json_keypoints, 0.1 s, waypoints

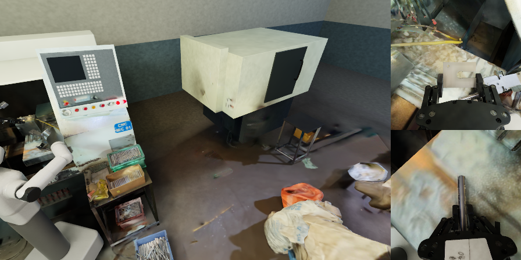R 452 266 285, 0 73 -68, 100 1 0, 13. L 462 328 538, 78 -21 -59, -26 -96 -1, 50. Camera -393 -1307 1383, 77 21 -60, 26 -97 0
{"right": {"points": [452.6, 178.0, 366.7, 435.6, 265.6, 284.8, 468.5, 265.9, 284.9]}, "left": {"points": [367.9, 353.6, 608.8, 452.5, 294.7, 538.2, 470.9, 361.9, 538.5]}}

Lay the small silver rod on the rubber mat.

{"right": {"points": [452.8, 175.3, 392.0, 441.9, 262.2, 309.3, 461.9, 262.2, 309.2]}, "left": {"points": [367.9, 353.4, 608.6, 458.2, 315.2, 538.1, 465.3, 341.2, 538.2]}}
